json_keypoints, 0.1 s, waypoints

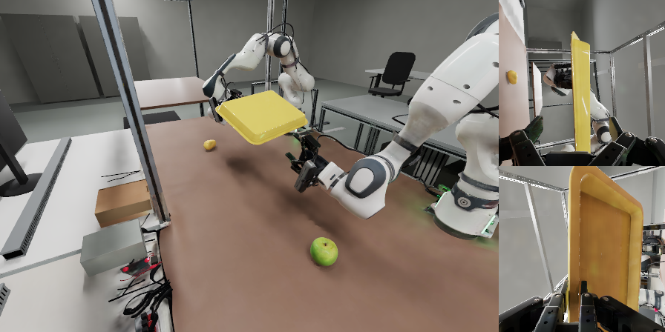R 542 -162 385, -17 90 39, -11 38 -92, 15. L 497 128 283, 17 -94 29, -5 29 96, 84. Camera 964 732 624, -38 -78 -50, -90 44 -1
{"right": {"points": [562.8, -270.0, 337.5, 543.8, -168.3, 400.8, 540.0, -155.0, 368.6]}, "left": {"points": [476.6, 240.5, 247.8, 494.5, 142.7, 332.8, 500.0, 112.6, 233.2]}}

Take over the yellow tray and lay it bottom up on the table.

{"right": {"points": [574.6, -267.2, 326.5, 555.0, -163.5, 384.4, 553.4, -155.5, 366.1]}, "left": {"points": [477.4, 240.5, 247.4, 494.7, 142.7, 332.5, 500.1, 112.5, 232.9]}}
